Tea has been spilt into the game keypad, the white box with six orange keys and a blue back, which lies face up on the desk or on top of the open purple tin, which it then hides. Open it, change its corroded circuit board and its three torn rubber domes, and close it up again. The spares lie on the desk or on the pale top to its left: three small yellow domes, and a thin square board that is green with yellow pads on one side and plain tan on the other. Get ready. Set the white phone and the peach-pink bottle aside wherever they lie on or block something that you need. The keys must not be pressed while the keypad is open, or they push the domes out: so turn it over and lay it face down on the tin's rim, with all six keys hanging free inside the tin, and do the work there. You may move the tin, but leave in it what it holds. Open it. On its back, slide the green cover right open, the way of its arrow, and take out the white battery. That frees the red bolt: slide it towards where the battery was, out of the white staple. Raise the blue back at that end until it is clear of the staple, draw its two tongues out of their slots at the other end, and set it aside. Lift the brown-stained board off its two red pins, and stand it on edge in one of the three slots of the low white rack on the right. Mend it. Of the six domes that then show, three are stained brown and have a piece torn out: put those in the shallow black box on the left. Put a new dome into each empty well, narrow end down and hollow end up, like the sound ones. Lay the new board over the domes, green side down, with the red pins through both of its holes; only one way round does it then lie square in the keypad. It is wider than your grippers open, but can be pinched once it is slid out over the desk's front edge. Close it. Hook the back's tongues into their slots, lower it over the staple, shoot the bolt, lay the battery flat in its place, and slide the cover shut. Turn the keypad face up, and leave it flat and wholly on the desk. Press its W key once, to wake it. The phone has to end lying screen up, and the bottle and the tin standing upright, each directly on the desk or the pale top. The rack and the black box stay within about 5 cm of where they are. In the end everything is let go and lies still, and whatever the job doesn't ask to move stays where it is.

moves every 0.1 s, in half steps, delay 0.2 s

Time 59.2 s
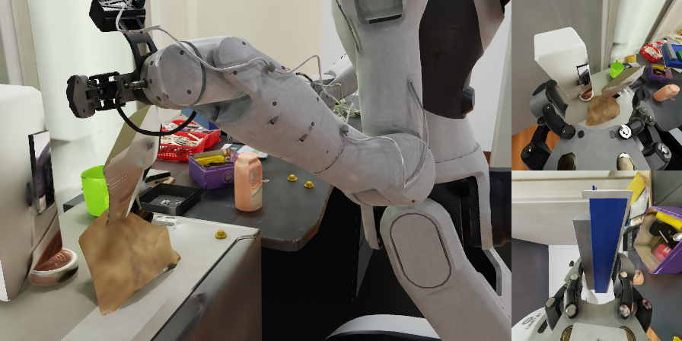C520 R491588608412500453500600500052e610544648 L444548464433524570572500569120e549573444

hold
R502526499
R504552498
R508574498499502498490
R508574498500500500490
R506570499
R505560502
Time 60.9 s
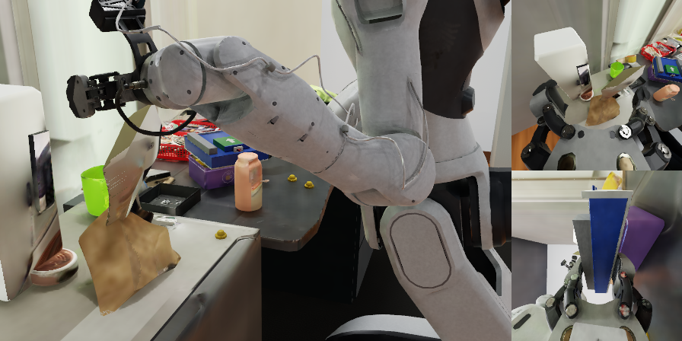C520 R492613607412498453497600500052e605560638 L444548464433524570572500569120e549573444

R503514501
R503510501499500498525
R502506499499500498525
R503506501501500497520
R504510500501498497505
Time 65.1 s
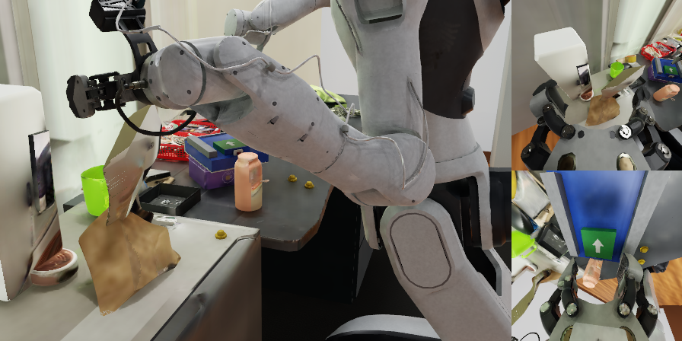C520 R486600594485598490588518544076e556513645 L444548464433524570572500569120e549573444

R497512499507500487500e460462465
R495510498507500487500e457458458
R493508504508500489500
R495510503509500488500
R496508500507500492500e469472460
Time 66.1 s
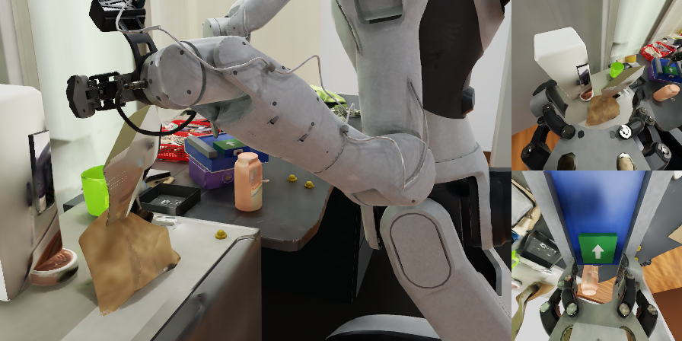C520 R484604593501600499589500545076e541500630 L444548464433524570572500569120e549573444

R499510498
R500520500
R502522499
R502518499e485480476
R502514499e484470470
R499510507
R500512504
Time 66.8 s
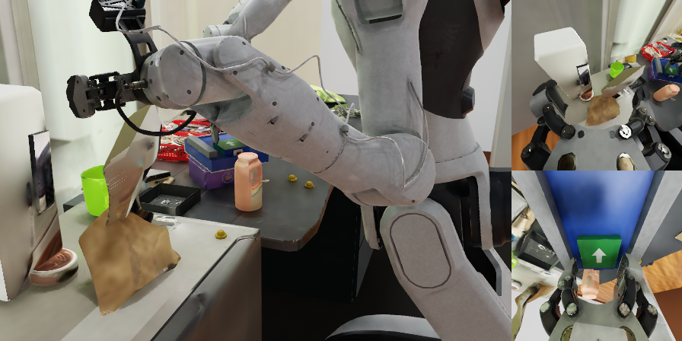C520 R484609593501600498589500545076e539500627 L444548464433524570572500569120e549573444

R502510499e489484479
R502510499e487478473
R498504505
R500502504500500500494
R500502500500500500494
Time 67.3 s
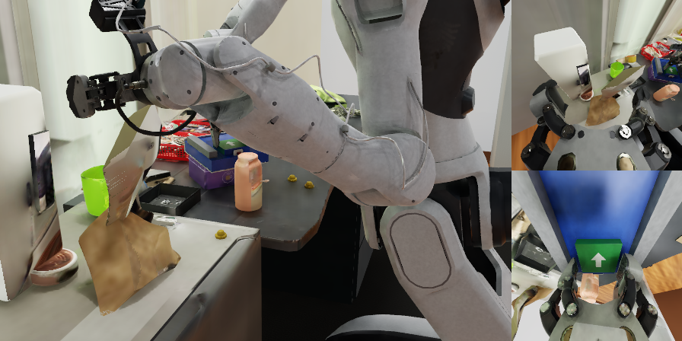C520 R484611593501600499589500545076e536496622 L444548464433524570572500569120e549573444

R498500501500500500488e496494493
R500500500500500500488
R500500500500500500488
R500500500500500500494
R500500500500500500494
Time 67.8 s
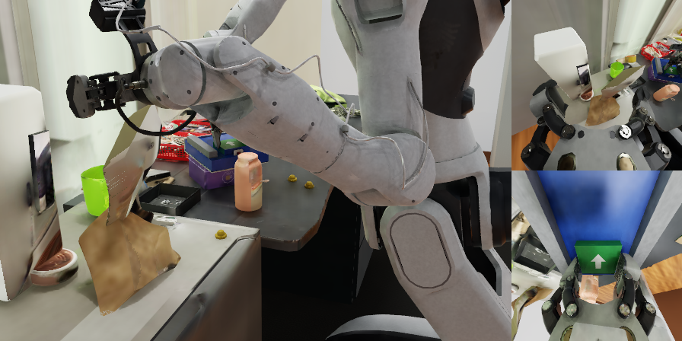C520 R484611593501600499589500545068e536496621 L444548464433524570572500569120e549573444

R499500498500500500494
R499500498500500500504
hold
hold
R497500504
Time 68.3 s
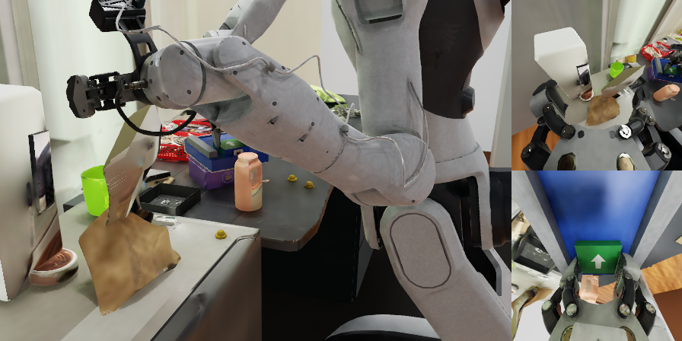C520 R484611593501600499589500545068e536496621 L444548464433524570572500569120e549573444

R497502506
R494502515
R491500521e493486483
R488500525e492484477
R487500527
R488502529
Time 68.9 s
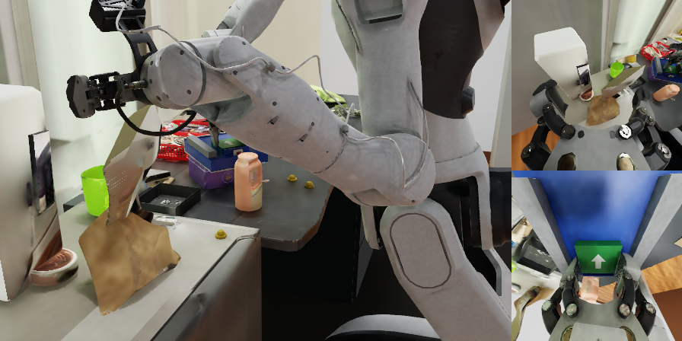C520 R483611596501600498589500545068e535495620 L444548464433524570572500569120e549573444

R489502526
R489502526e494494485
R489502526e492492481
R489500526
R489502526
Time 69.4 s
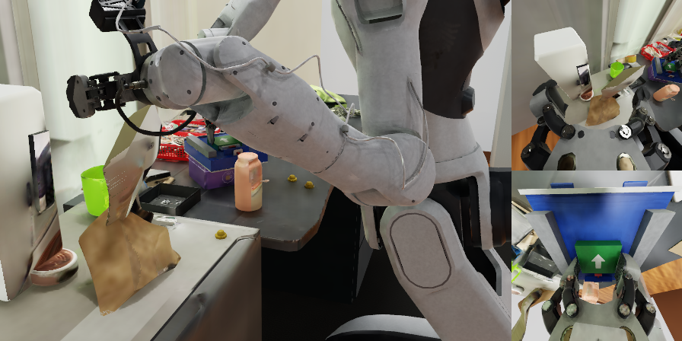C520 R479611602501600498589500545068e535494618 L444548464433524570572500569120e549573444

R490502524
R491502521
R493502517e494496485
R494502515e492494481
R497502515
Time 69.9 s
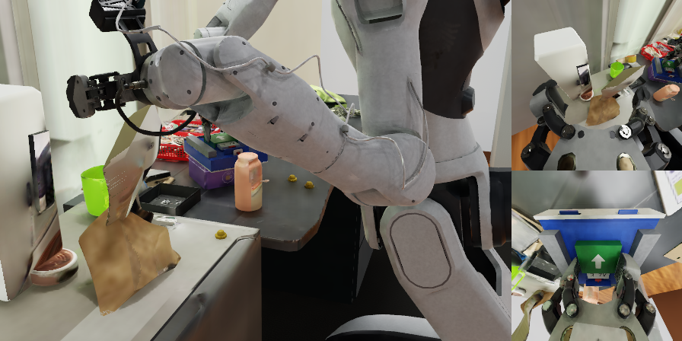C520 R477611607501600498589500545068e534495617 L444548464433524570572500569120e549573444

R496502514
R496502514
R498502508
R498502505e494496485
R500502504e493494483
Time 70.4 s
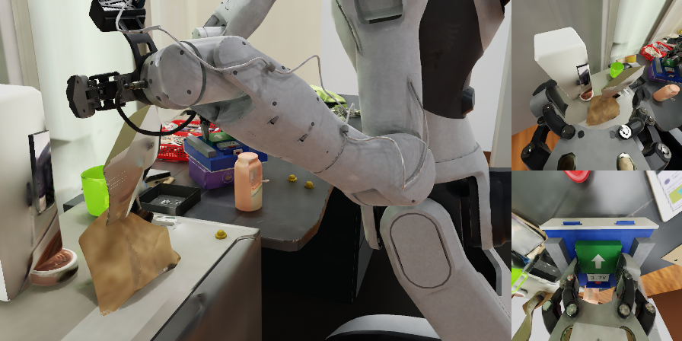C520 R475611609500600499589500545068e533494614 L444548464433524570572500569120e549573444

R500502504502498499514
R502502504500500500511
R503502501500500500507
hold
hold
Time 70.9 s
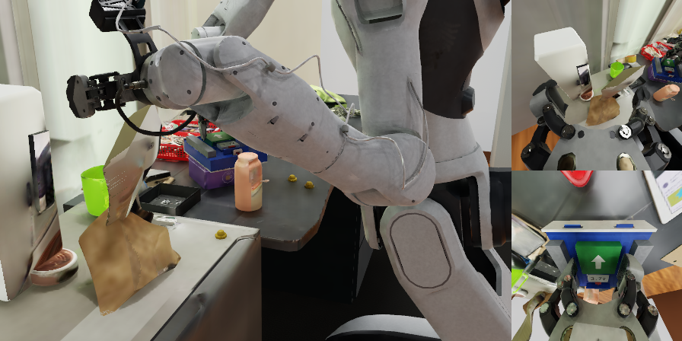C520 R475611610500600499589500545078e532493613 L444548464433524570572500569120e549573444

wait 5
R508498482
R517498464
R518498454
R517496459
R513496470
R510498476
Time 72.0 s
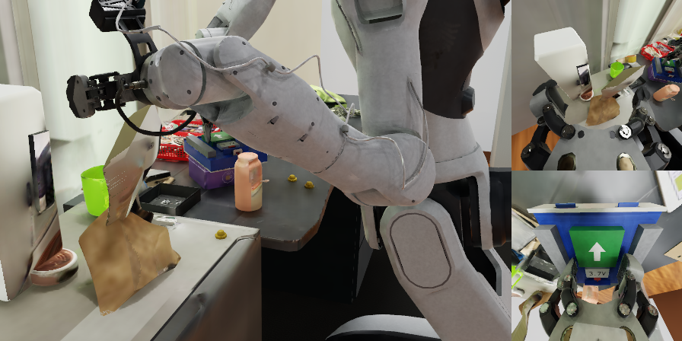C520 R479611603501600499589500545078e532491611 L444548464433524570572500569120e549573444

R507498480
R506498481
R505498484e498490483
R505498484e497490481
R506498490
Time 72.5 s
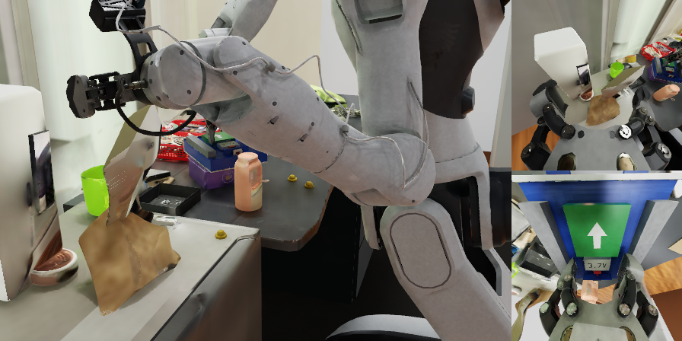C520 R481611599501600499589500545078e532489610 L444548464433524570572500569120e549573444

R503498494
R502500492500502500494
R501502490500502500494
R502502492500500500488
R500500496498500501488
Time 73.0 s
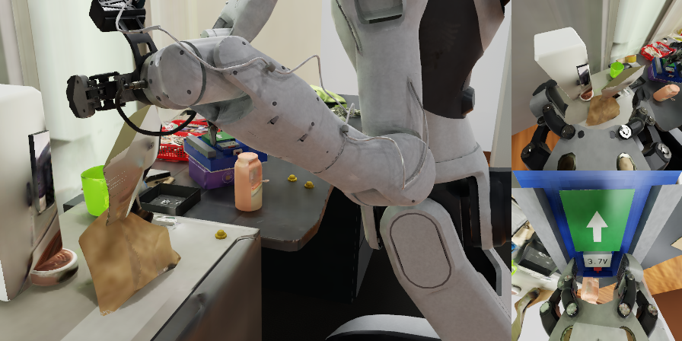C520 R482611596501600500589500545074e532488608 L444548464433524570572500569120e549573444

R500500496498500501488
R499500498500500500488
R499500498500500500488
R499498498500500500488
R499500498500500500488
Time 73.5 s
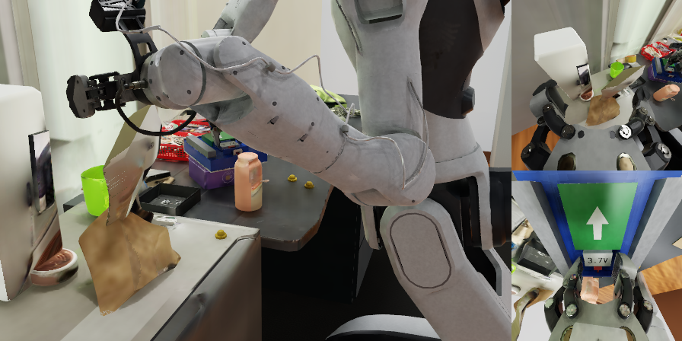C520 R482611596501600499589500545055e532488607 L444548464433524570572500569120e549573444

R500500500500500500488
R500500500500500500494
R500500500500500500494
R500500500500500500494
R500500500500500500504
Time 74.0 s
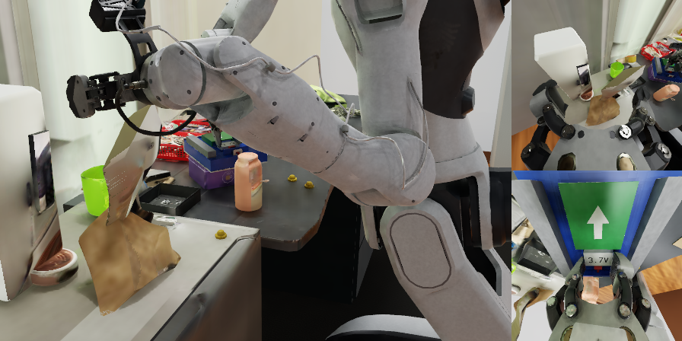C520 R482611596501600499589500545048e533486607 L444548464433524570572500569120e549573444

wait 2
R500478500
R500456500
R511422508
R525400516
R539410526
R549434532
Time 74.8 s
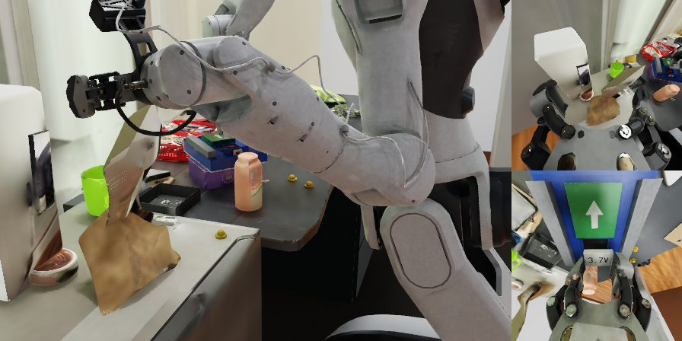C520 R485597597501600499589499545047e537479609 L444548464433524570572500569120e549573444

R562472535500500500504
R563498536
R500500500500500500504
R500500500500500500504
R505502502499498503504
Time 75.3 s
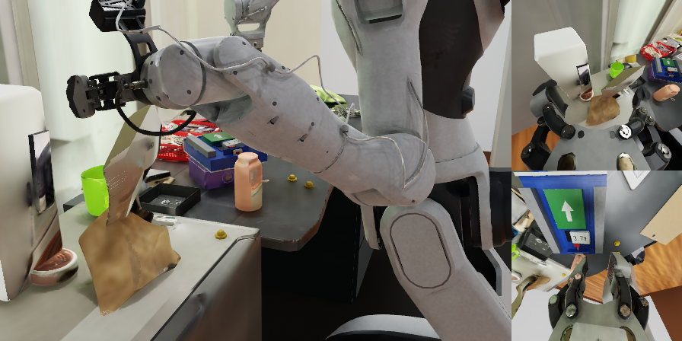C520 R496590604501600500589499545036e547467614 L444548464433524570572500569120e549573444

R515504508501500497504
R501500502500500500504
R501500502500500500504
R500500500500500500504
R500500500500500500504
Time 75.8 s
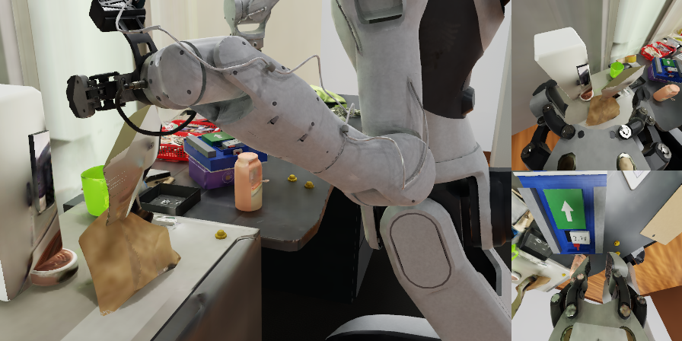C520 R496590604500600499589500545027e547467614 L444548464433524570572500569120e549573444

R500500500500500500504
R500500500500500500504
R500500500500500500504
R500500500500500500504
R500500500500500500504
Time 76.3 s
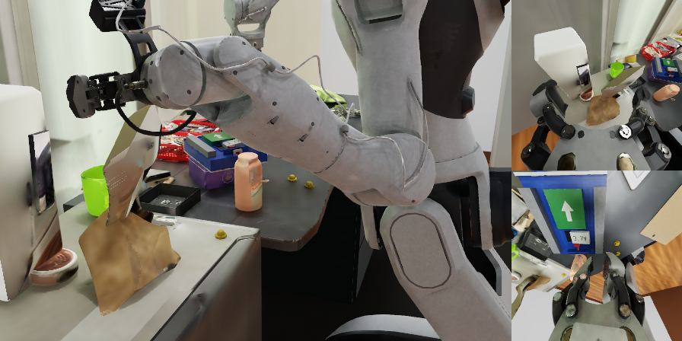C520 R496590604500600499589500545017e547467614 L444548464433524570572500569120e549573444

R500500500500500500504
R500500500500500500504
R500500500500500500504
R500500500500500500504
R500500500500500500504
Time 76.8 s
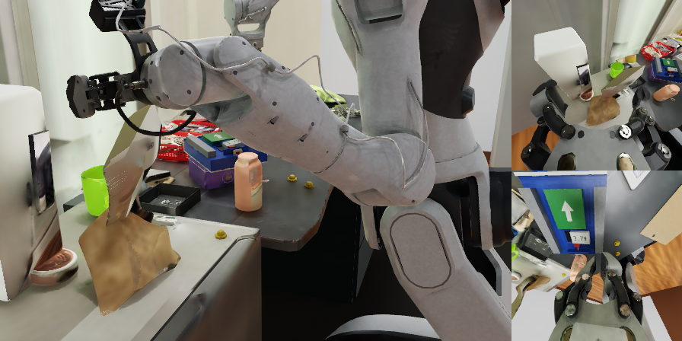C520 R496590604500600499589500545006e547467614 L444548464433524570572500569120e549573444

R500500500500500500504
R500500500500500500504
hold
hold
R481520490502500499540
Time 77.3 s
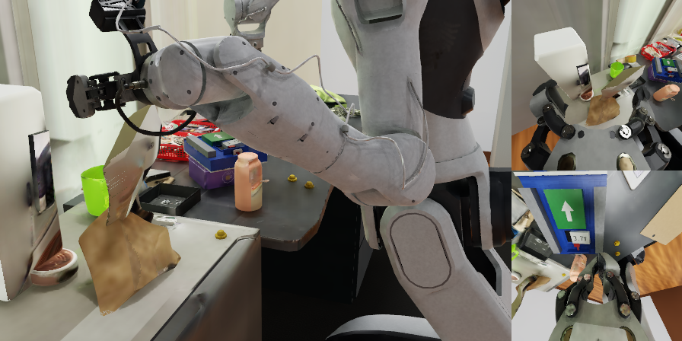C520 R496590604500600499589500545000e546469613 L444548464433524570572500569120e549573444

R464538479504502495540
R463544474503500494540
R477528483503500496525
R487526489503500496513
R486530491
R488530491
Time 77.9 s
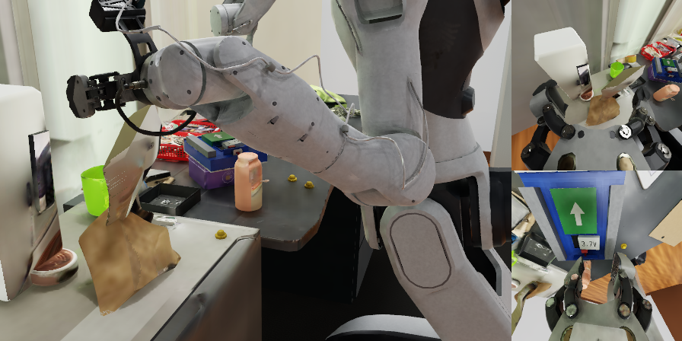C520 R489597600503600502589496545054e539475609 L444548464433524570572500569120e549573444

R492524493501502497500e481518474
R493520495e483512473
R495516498
R496514497502500499500
R496512497
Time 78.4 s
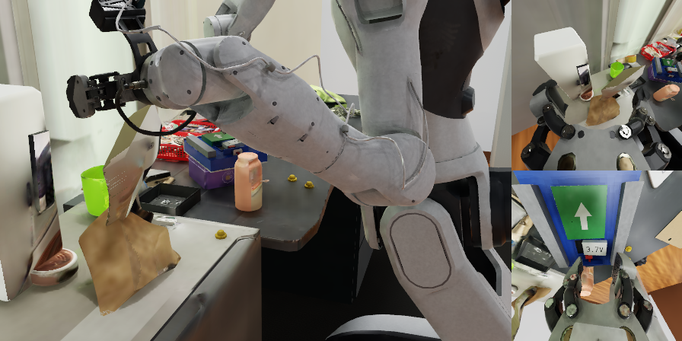C520 R487603598505600503589494544056e535480604 L444548464433524570572500569120e549573444

R495512498
R495512498504500498500
R497510499
R499506498
hold
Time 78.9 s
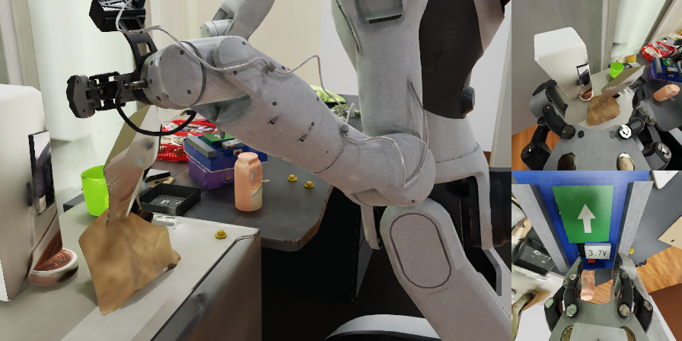C520 R485606597505600505589493545056e533483603 L444548464433524570572500569120e549573444

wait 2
R503508501
R503514501499502498500
R502514499
R500514500
R502514499
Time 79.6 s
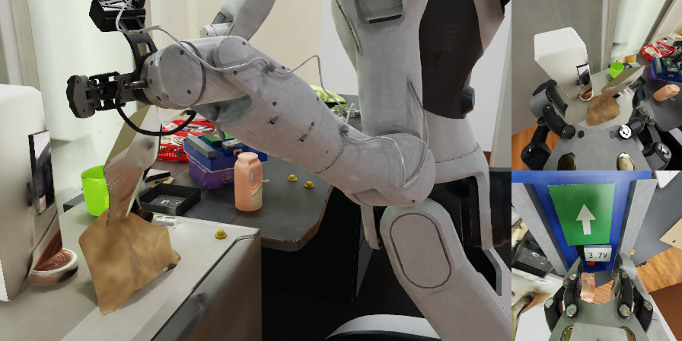C520 R486608598506600505590492544056e532484603 L444548464433524570572500569120e549573444

R502510499
R500508500
R498508501
R500506500500500500492
R500502500500500500492
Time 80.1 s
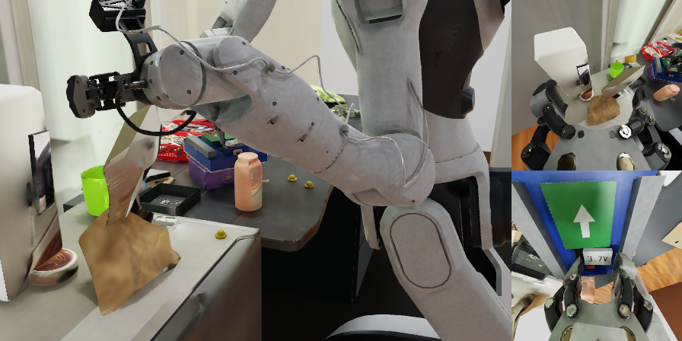C520 R486611597507600504590492544056e531486603 L444548464433524570572500569120e549573444

R498500501500498500484
R498500501500500500484
R500500500500500500484
R500500500500500500492
R500500500500500500492
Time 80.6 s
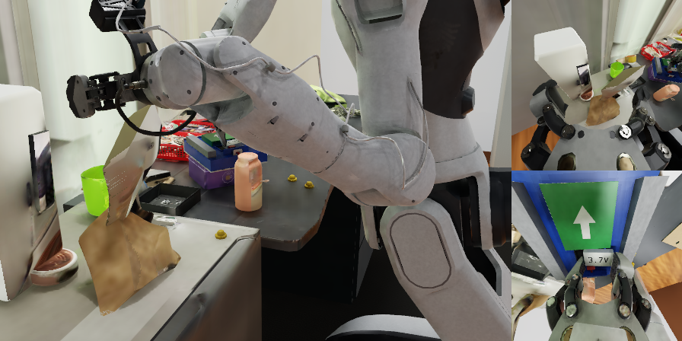C520 R486611598507600504590492544049e531487603 L444548464433524570572500569120e549573444

R500500500500500500492
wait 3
R500478500
R500456500
R508420507497500504490
R523398513
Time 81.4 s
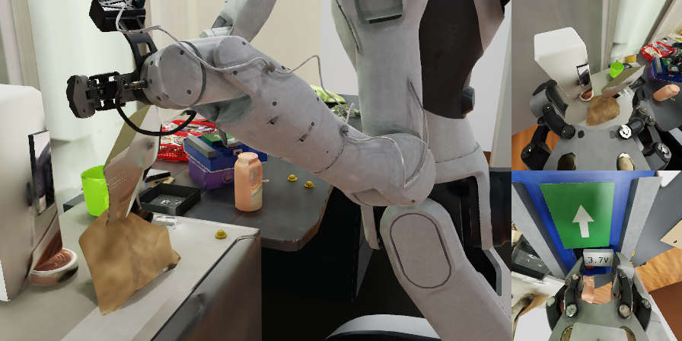C520 R486608598507600505590492544048e533484603 L444548464433524570572500569120e549573444

R539410526497500504490
R551432531
R560474536498500501490
R557506535
R561520533498500501490
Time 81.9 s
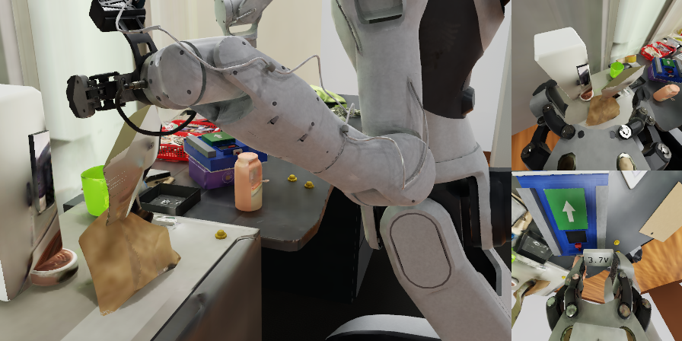C520 R496589604504600502589495544048e544468608 L444548464433524570572500569120e549573444

R551534527
R546548525498500501490
R545554521
R542558518497500499490
R535564515
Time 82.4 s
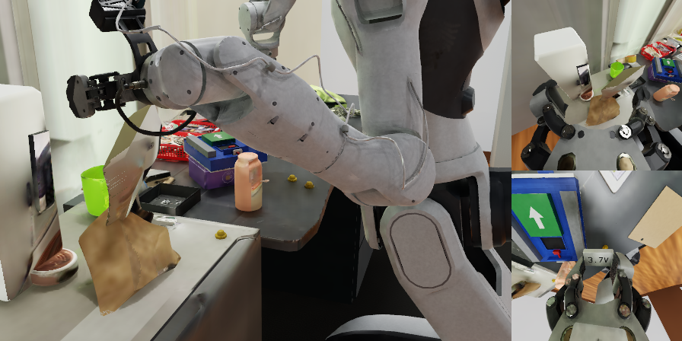C520 R509599611503600501589497545048e547469615 L444548464433524570572500569120e549573444

R535566515
R532568512497502499490e489550533
R526570511e489554535
R523566508498500501490
R514540504
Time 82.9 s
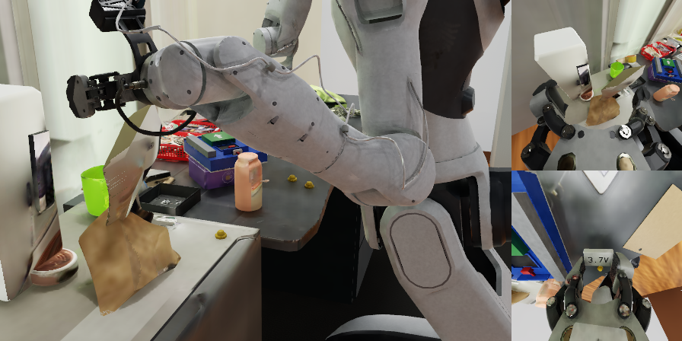C520 R516616615502600500589498545048e544479622 L444548464433524570572500569120e549573444

R509534504
R502538504
R506540503498500501490
R505530502e499528514
R504524503
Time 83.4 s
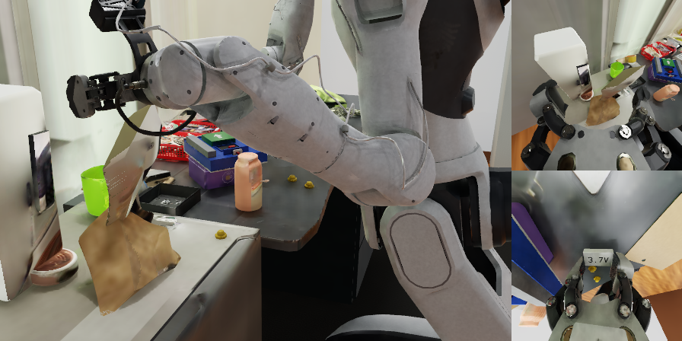C520 R518625616501600499589499546048e541487624 L444548464433524570572500569120e549573444

R499520498
R497516499
R497514499
R497514499
R497512499
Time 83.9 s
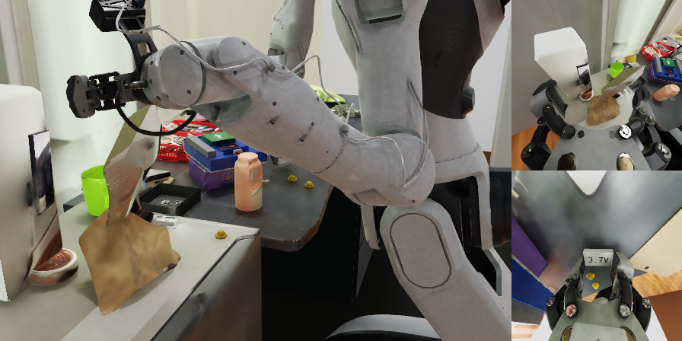C520 R519631616501600499589500545048e540492626 L444548464433524570572500569120e549573444

R497508499
R497506499
R497508499
R497504499500500500519
R496502497500500500519
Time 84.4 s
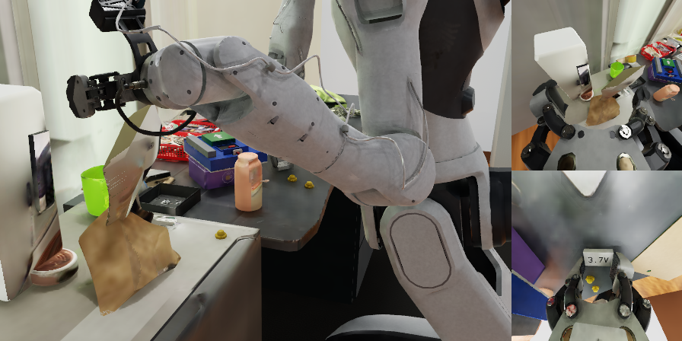C520 R519633616501600499589500545048e540494626 L444548464433524570572500569120e549573444

R496500497498500501513
hold
hold
hold
hold
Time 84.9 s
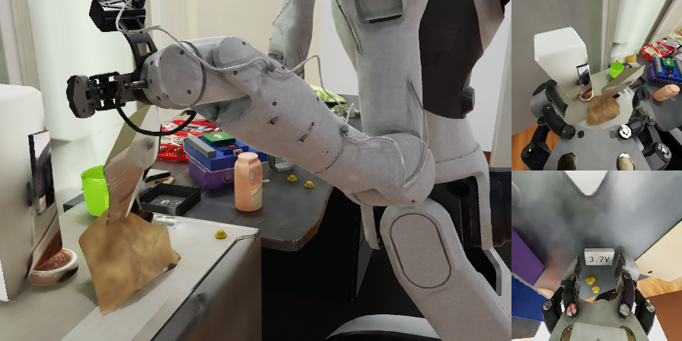C520 R518633616501600498589500545066e540493626 L444548464433524570572500569120e549573444

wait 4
R500488500
R500476500
R493436495502500499492
R487402489502500499492
R469390480501500502484
R464392476501500502484e542426493
R454398470502498504484e537438493
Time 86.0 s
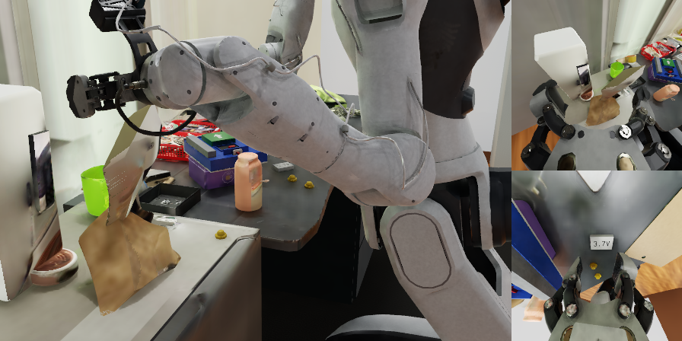C520 R516616614502600499589499545054e544482624 L444548464433524570572500569120e549573444

R448402462499500503484
R446416459499500503489
R440428460502498504495
R441454459
R439474458
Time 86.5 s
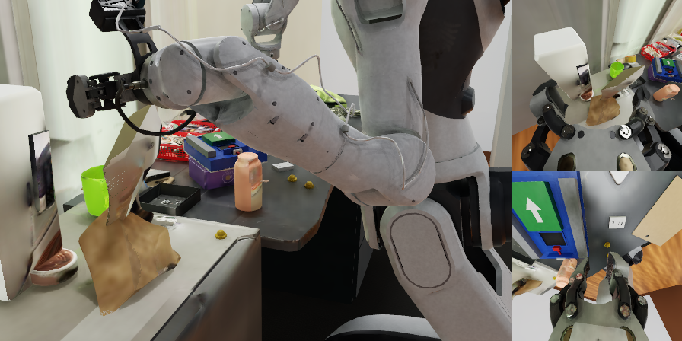C520 R504594605501600499589499545032e549470619 L444548464433524570572500569120e549573444

R450484461
R452510462
R456532465
R464540467
R478524480
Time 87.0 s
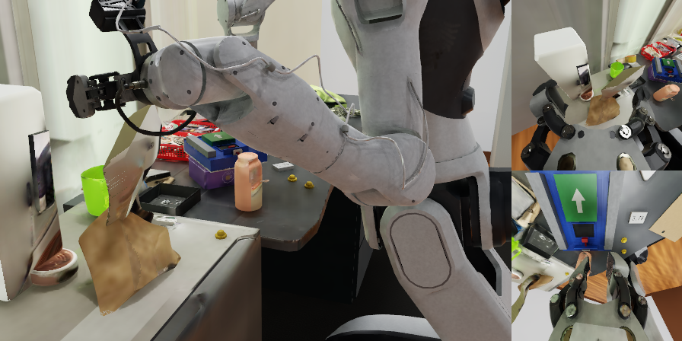C520 R491592596500600499589500545032e544471612 L444548464433524570572500569120e549573444

R490526490
R493532495e481518478
R496532493e481518478
R497526499
R497522499
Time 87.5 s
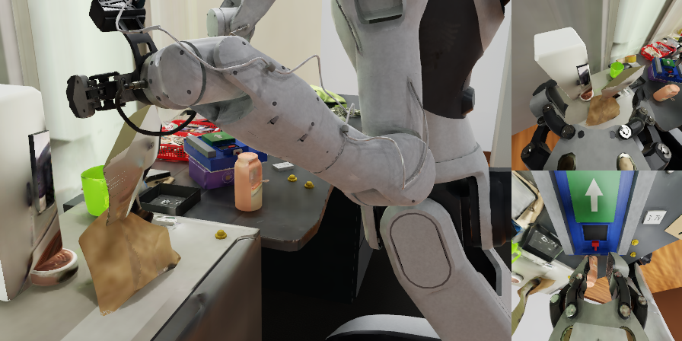C520 R486600591500600499589500546032e537478608 L444548464433524570572500569120e549573444

R499518498
R499514498
R499514498
R498514501
R498514501
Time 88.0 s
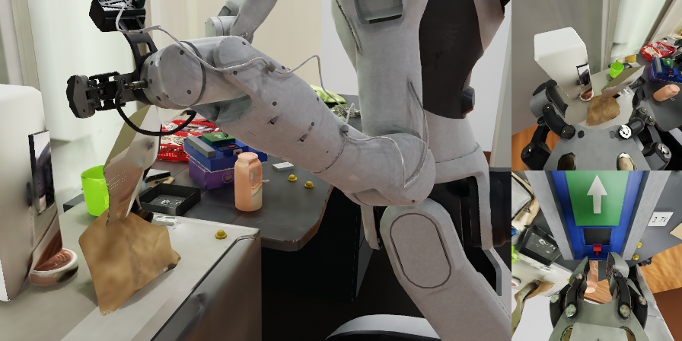C520 R485604591500600499589500546032e535481606 L444548464433524570572500569120e549573444

R500510500e494504485
R500506500e497500486
hold
hold
hold
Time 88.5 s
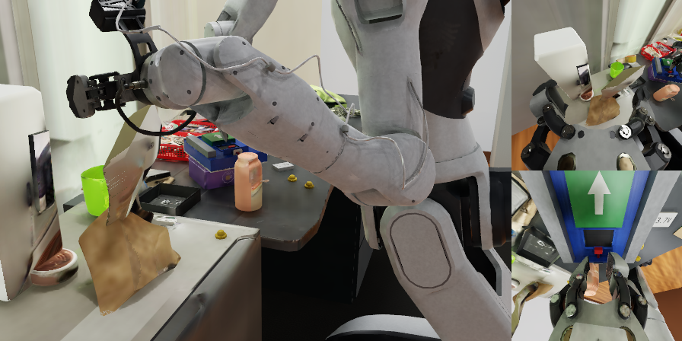C520 R485606590500600499589500546032e533482604 L444548464433524570572500569120e549573444

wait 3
R502508499
R502514499
R503512501
R501510502
R498512501
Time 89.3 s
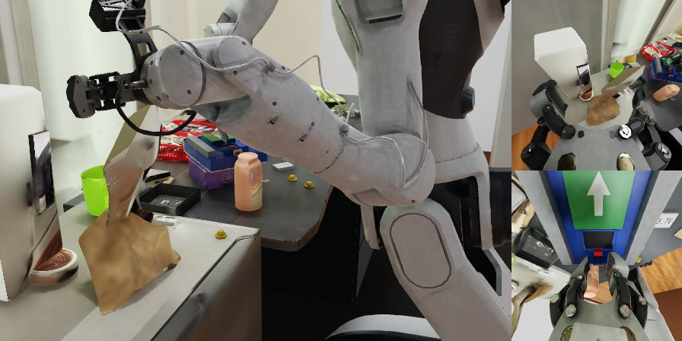C520 R485608590501600499589500546032e533483604 L444548464433524570572500569120e549573444

R500514500
R500510500
R500508500
R498508501
R500506500500502500495
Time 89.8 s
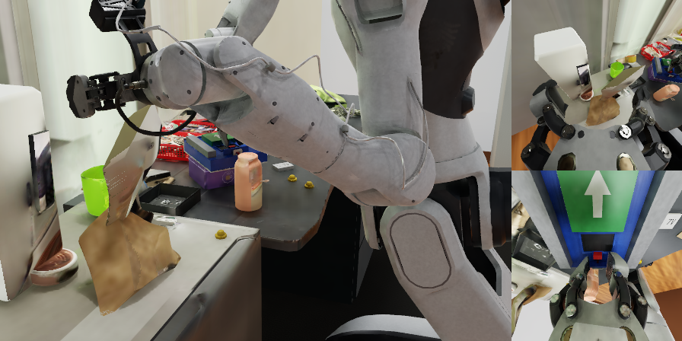C520 R485610590501600499589500545032e532485604 L444548464433524570572500569120e549573444

R500504500500502500495
R502502499500500500490
R502502499500500500490
R502502499500500500490
R502502499500500500491
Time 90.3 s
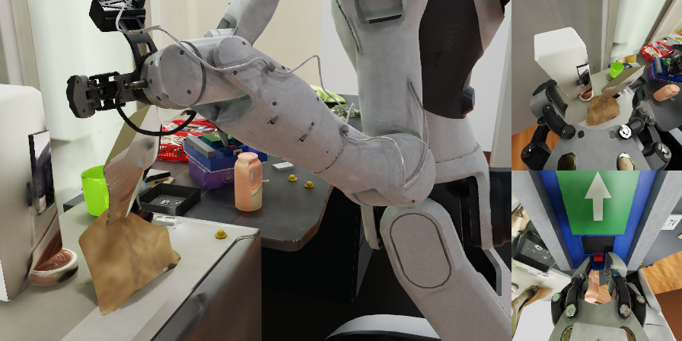C520 R485610591500600500589500545022e532485604 L444548464433524570572500569120e549573444

R502502499500500500492
R502502499500500500493
R502502499500500500495
R502502499500498500495
R502502499500498500505
